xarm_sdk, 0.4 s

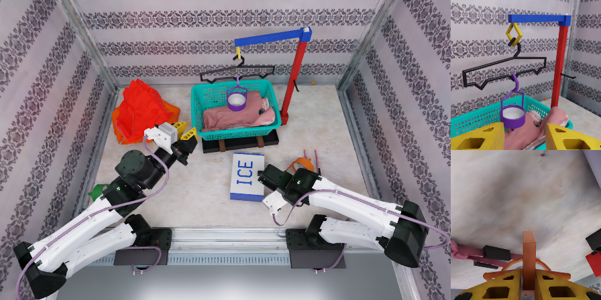R 164 -210 117, 46 -17 -87, 68 70 23, 7. L 231 107 374, 81 -58 10, -58 -81 5, 26. Camera -164 -4 945, 50 2 -87, 0 -100 -2
right.set_servo_cartesian([163.7, -210.0, 117.2, 165.4, 25.9, 129.1])
right.set_gripper_position(63)
left.set_servo_cartesian([231.5, 106.8, 374.4, 28.7, -83.6, 115.7])
left.set_gripper_position(234)

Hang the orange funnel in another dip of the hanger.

right.set_servo_cartesian([180.0, -170.4, 156.0, 151.3, 10.8, 109.8])
right.set_gripper_position(0)
left.set_servo_cartesian([231.3, 106.7, 374.4, 28.6, -83.6, 115.8])
left.set_gripper_position(229)
